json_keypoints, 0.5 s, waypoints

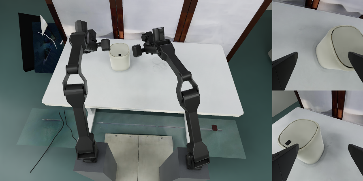R 590 49 176, 58 63 -52, 63 -75 -21, 86. L 567 276 170, 62 -28 -73, -8 -95 30, 86. Camera -161 36 864, 54 2 -84, 6 -100 2
{"right": {"points": [520.5, -27.2, 238.0, 556.5, 88.3, 187.3, 623.3, 9.1, 165.0]}, "left": {"points": [492.7, 308.8, 258.2, 563.2, 225.1, 185.8, 571.1, 326.1, 154.5]}}

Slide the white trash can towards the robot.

{"right": {"points": [522.8, -20.9, 226.9, 573.4, 78.4, 173.2, 612.1, 33.5, 160.6]}, "left": {"points": [501.9, 306.8, 251.9, 573.8, 243.5, 173.5, 579.0, 301.2, 155.2]}}
